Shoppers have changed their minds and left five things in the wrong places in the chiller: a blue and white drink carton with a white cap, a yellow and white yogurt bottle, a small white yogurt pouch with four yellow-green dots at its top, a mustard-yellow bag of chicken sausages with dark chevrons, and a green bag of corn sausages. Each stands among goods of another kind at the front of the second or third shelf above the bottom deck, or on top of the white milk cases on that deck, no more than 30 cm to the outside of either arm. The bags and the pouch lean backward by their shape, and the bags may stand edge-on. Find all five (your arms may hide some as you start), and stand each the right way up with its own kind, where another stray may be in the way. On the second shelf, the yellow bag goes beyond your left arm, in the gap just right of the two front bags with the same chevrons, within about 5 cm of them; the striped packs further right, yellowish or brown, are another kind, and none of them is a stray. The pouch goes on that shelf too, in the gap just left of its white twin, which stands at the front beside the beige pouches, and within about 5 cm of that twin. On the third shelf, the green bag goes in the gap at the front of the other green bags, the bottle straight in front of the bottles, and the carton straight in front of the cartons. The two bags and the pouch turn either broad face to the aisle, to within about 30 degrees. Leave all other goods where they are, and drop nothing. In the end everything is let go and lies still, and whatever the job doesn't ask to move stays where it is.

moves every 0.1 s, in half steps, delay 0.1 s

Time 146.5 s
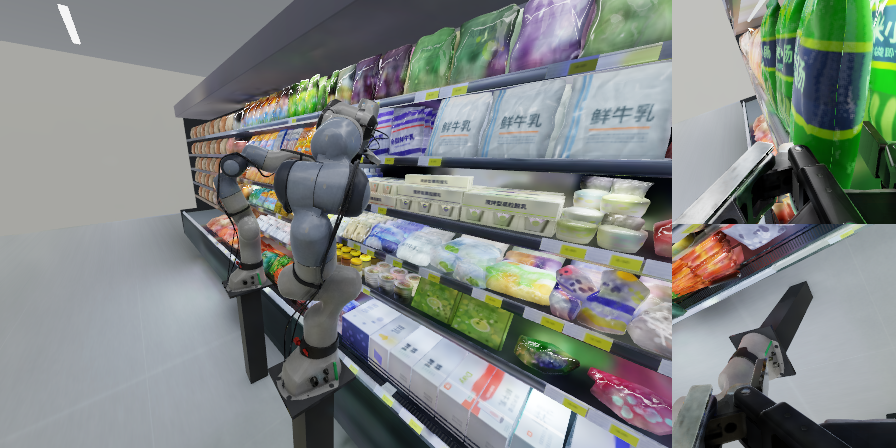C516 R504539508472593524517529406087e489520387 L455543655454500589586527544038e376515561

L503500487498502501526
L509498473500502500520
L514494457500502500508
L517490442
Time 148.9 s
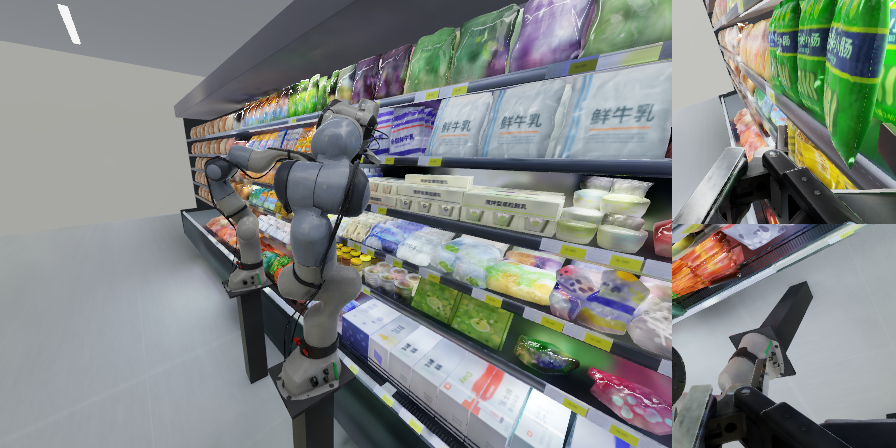C516 R504539508472593524517529406087e489520387 L454541628463504593591523535064e364517557

L508504503
L508502503
L508502503
L508502503
L507502501
L505502502
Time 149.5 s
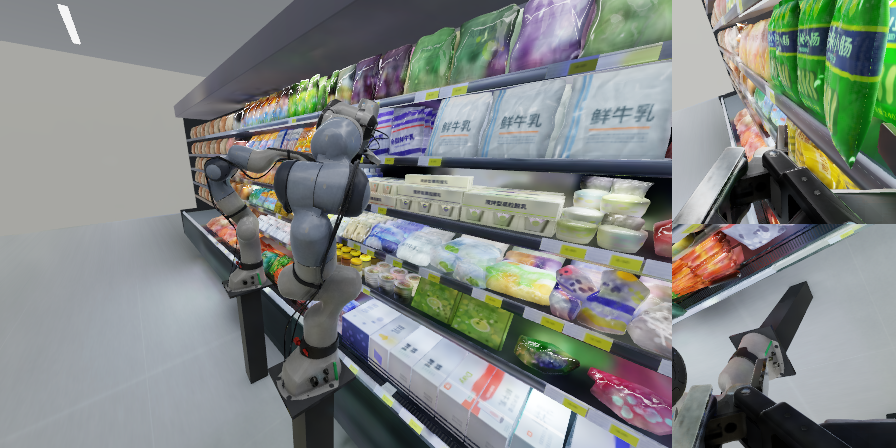C516 R504539508472593524517529406087e489520387 L454541628463504593591524535064e364517557

L505500502
L505500502
L504498503
L503498501
L503496501
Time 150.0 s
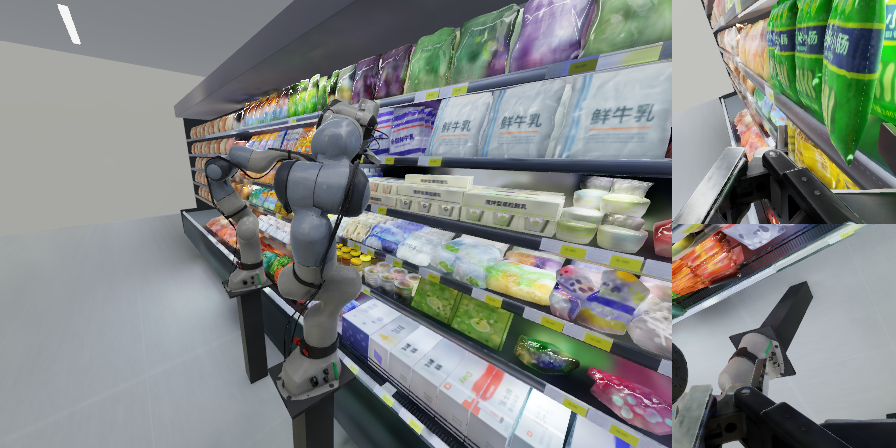C516 R504539508472593524517529406087e489520387 L454542628463503593590525535064e364517557

L501496502
L501496502
hold
hold
hold
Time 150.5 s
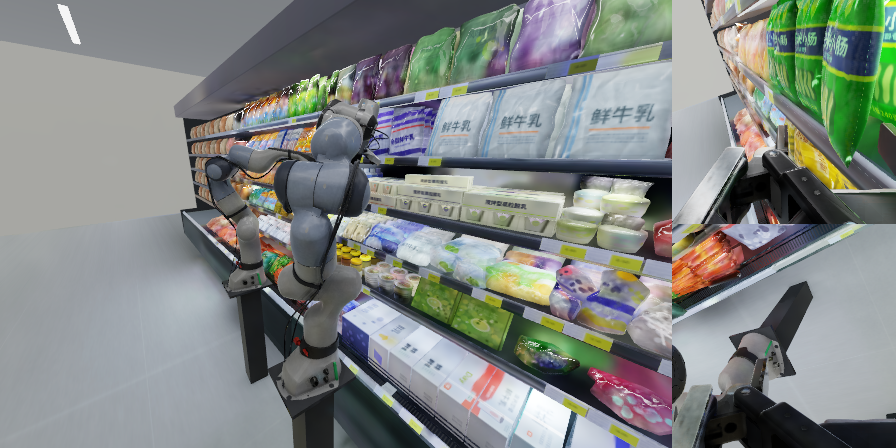C516 R504539508472593524517529406087e489520387 L455541628463504593590524535064e364517557

hold
hold
hold
hold
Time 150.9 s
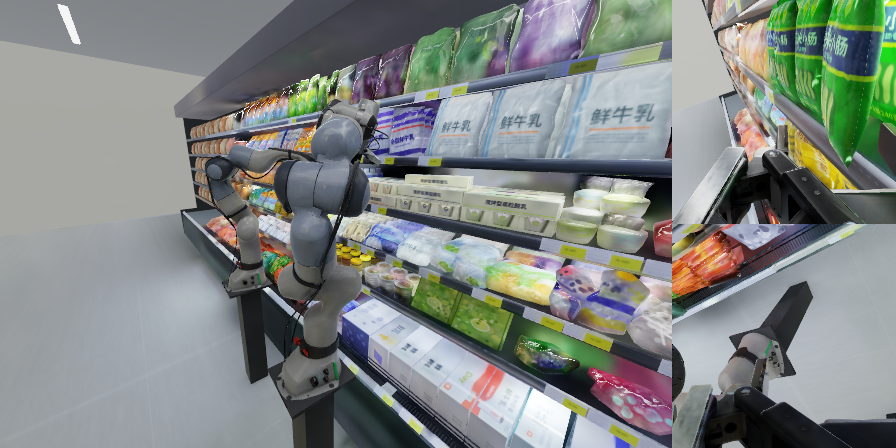C516 R504539508472593524517529406087e489520387 L455541628463504593590524535064e365517557

hold
hold
hold
hold
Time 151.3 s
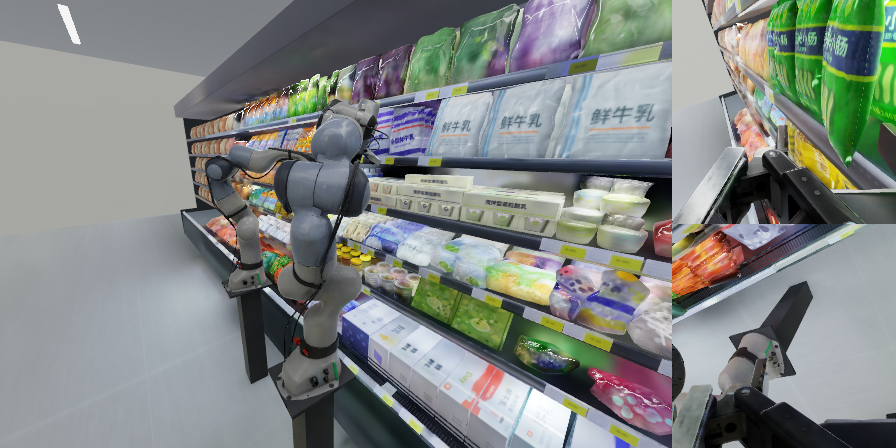C516 R504539508472593524517529406087e489520387 L455541628463504593590524535064e365517557

hold
hold
hold
hold
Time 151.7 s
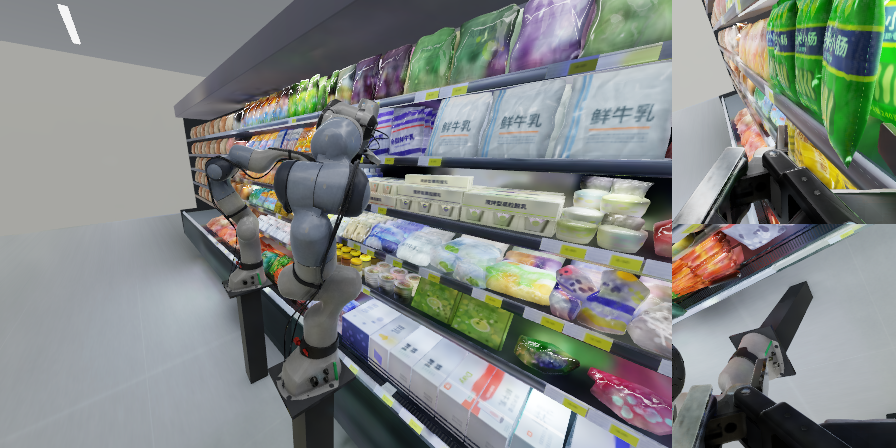C516 R504539508472593524517529406087e489520387 L455541628463504593590524535064e365517557

done
